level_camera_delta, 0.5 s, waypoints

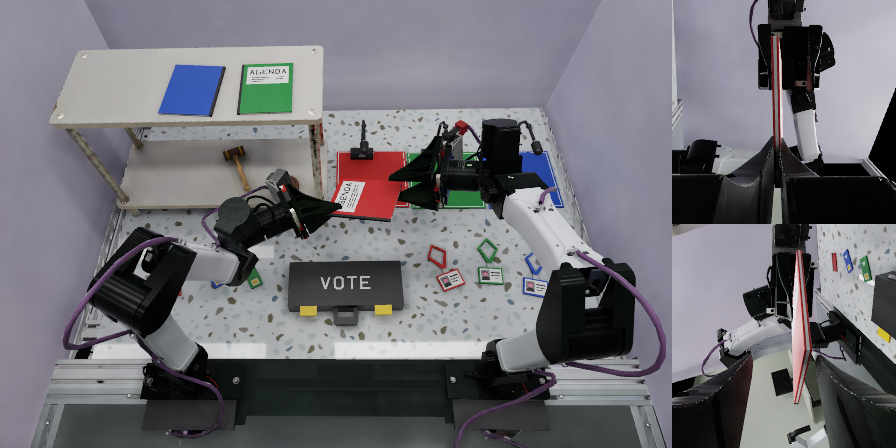R 101 702 479, -94 25 25, 21 96 -18, 50. L -18 736 456, 91 -11 40, -21 -96 20, 5. Camera 964, -2 87 50, 100 2 0

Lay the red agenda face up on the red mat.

R500514505497504498501 L501502501499500501495
